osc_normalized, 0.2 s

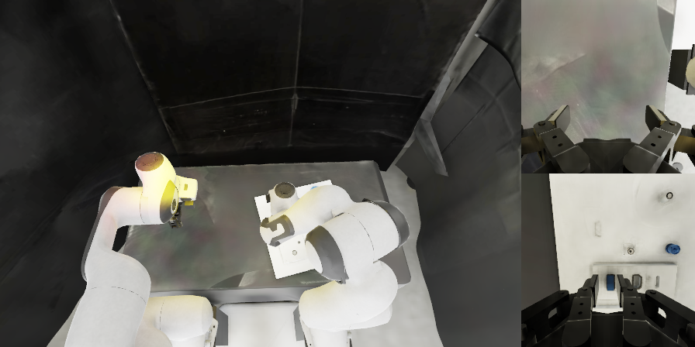R 368 -109 55, 3 2 -100, 19 -98 -1, 23. L 331 248 311, 1 2 -100, -100 3 -1, 85. Camera -85 -27 1222, 52 -1 -85, -5 -100 -2

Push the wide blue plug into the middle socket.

[0.120, -0.140, 0.037, -0.002, 0.015, -0.003, 0.28, 0.000, 0.000, 0.000, 0.000, 0.000, 0.000, -1.00]
